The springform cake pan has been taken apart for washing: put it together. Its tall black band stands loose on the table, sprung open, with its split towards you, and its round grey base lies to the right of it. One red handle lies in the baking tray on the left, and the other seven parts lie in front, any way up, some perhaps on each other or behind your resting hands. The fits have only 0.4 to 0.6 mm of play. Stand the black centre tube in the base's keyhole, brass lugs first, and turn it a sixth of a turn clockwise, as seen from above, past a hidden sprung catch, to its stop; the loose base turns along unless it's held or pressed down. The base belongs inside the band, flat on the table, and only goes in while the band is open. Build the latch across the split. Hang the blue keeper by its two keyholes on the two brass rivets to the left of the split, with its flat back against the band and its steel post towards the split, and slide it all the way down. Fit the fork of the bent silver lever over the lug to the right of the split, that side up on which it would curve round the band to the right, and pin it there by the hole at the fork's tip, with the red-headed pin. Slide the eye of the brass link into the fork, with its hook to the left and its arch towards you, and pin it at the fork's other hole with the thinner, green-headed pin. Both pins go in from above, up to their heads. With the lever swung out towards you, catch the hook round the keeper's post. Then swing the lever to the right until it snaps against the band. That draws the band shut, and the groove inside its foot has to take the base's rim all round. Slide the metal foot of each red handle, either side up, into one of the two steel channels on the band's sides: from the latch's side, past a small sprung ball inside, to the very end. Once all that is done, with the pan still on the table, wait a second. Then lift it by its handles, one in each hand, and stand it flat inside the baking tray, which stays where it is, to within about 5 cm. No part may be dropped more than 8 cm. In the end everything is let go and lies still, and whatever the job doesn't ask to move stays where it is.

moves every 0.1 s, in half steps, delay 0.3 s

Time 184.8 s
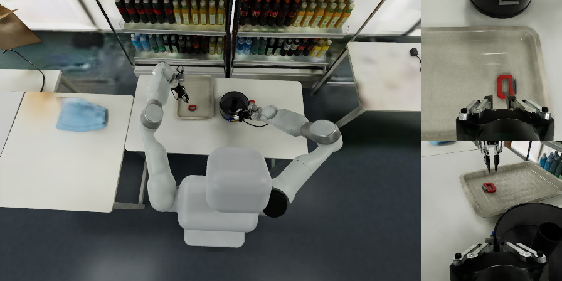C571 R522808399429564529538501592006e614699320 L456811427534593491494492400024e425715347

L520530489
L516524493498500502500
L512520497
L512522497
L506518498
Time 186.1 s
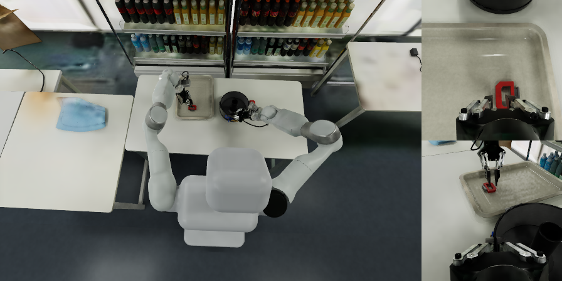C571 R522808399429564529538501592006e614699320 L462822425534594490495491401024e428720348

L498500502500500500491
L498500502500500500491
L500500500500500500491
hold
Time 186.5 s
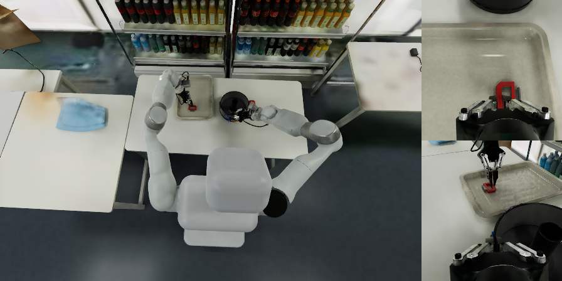C571 R522808399429564529538501592006e614699320 L462822425534594491495492400010e427720348

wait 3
L500474502
L500450502
L512442497502484500491
L522450491502468502491
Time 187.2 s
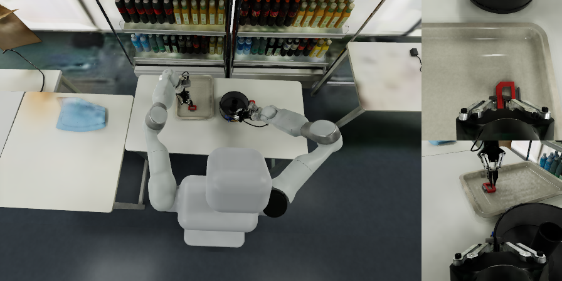C571 R522808399429564529538501592006e614699320 L462822424534594490495491401010e427719347

L535468476502466500491
L543480476502468500491
L541488472500466500491
L541488476502464500491
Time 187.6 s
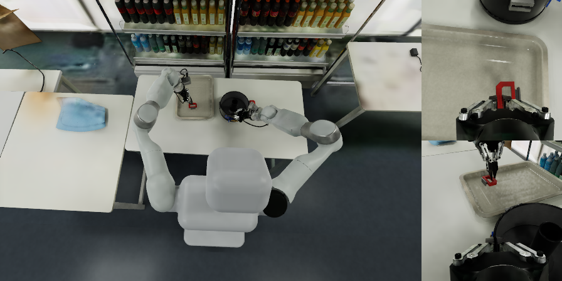C571 R522808399429564529538501592006e614699320 L464813424533594497512493401010e417711345

L539488476502464500491
L541490476502466500491
L543492478502466498491
L531494477500466502491
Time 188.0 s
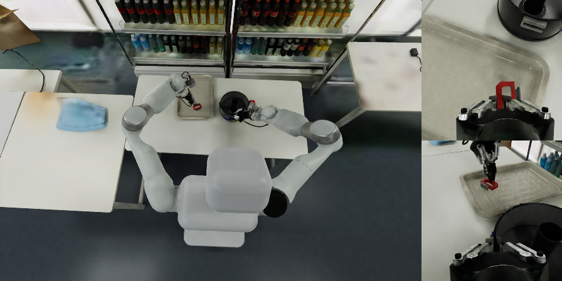C571 R522808399429564529538501592006e614699320 L471812420531595508539494408010e409706341

L525494479500466506491e534426506
L525494479502466506491e530446505
L527492481502466504491
L531494479502464504491
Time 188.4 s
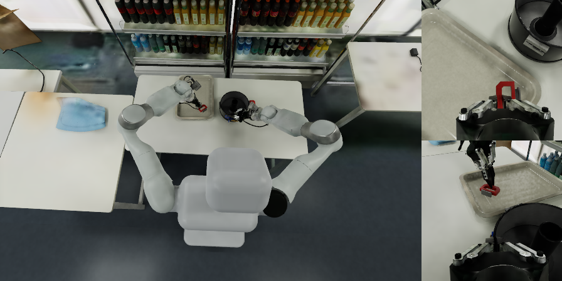C571 R522808399429564529538501592006e614699320 L479811416530594517563494423011e409698340

L539492480502464502491
L543494476502466500491e540470510
L539496478502464500491e549466512
L529492483502464504491
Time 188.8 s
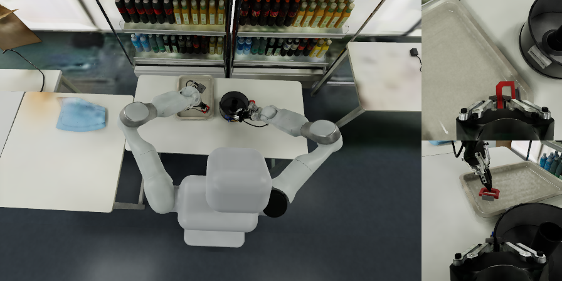C571 R522808399429564529538501592006e614699320 L484809413520595525582498443011e413692341

L531492485502464502491
L535492484502466502491
L528494489500482502491
L524496489500484500491e494542508
